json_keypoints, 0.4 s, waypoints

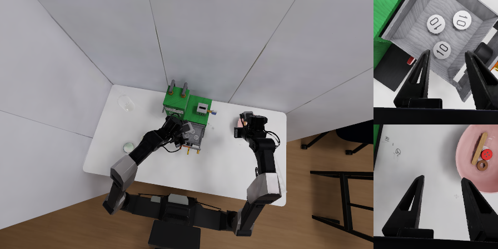R 476 -260 175, 48 9 -87, 19 -98 0, 42. L 399 19 164, 30 -50 -82, -86 -51 0, 44. Camera 235 -16 952, 27 4 -96, 16 -99 0
{"right": {"points": [418.0, -270.5, 279.8, 470.1, -229.5, 175.1, 481.6, -290.2, 175.3]}, "left": {"points": [362.9, 78.8, 262.0, 371.2, 2.8, 164.2, 425.9, 35.6, 164.1]}}

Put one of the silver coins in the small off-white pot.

{"right": {"points": [416.9, -267.6, 280.8, 468.9, -226.3, 176.1, 480.7, -287.6, 176.4]}, "left": {"points": [366.0, 77.1, 253.2, 376.4, 2.6, 155.3, 426.4, 32.6, 155.1]}}
